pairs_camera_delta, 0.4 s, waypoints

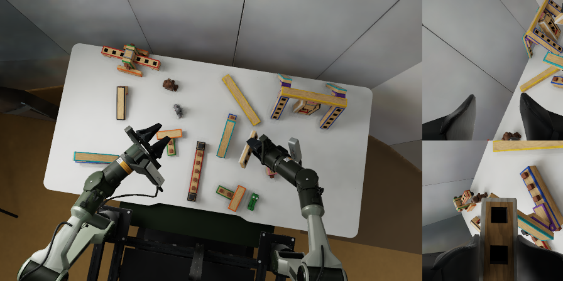R 137 8 1071, -56 -48 68, 32 63 71, 31. L -139 -20 981, 71 -65 26, 40 68 62, 46. Camera 1295, 0 -11 -99

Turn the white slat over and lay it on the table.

R: position x=-74 y=+27 z=-59 rotation rx=-2.9 ry=-19.0 rz=-5.6 grip=-31 | L: position x=+62 y=+68 z=-29 rotation rx=+7.5 ry=+5.6 rz=+22.8 grip=+1
